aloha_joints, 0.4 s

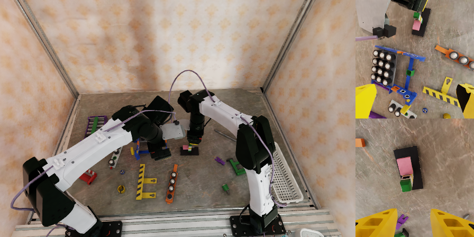R joints 31 121 105 -75 0 -47, 344 -93 111, -1 0 -100, 98 -20 -1, 36. L joints -42 91 88 -63 -2 34, 264 46 221, 32 -26 -91, -94 -23 -26, 92. Camera -119 16 833, 62 -4 -78, -5 -100 2
[-0.734, 1.594, 1.543, -1.105, -0.039, 0.591, 0.99, 0.544, 2.104, 1.836, -1.312, -0.005, -0.819, 0.38]

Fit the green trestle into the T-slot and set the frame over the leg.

[-0.503, 1.845, 1.742, -1.273, 0.276, 0.900, 1.00, 0.462, 1.968, 1.696, -1.333, 0.001, -0.657, 0.39]
